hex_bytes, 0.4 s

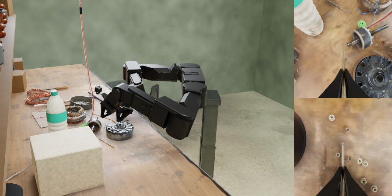R -155 743 1671, -37 90 -22, -51 0 86, 5. L -207 614 1443, -53 81 27, 45 0 90, 5. Base. Camera 756, 0 34 94, 100 0 0

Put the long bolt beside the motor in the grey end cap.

8387EB73E86F77B747FFF8028038027FB7FD806FFF800800800
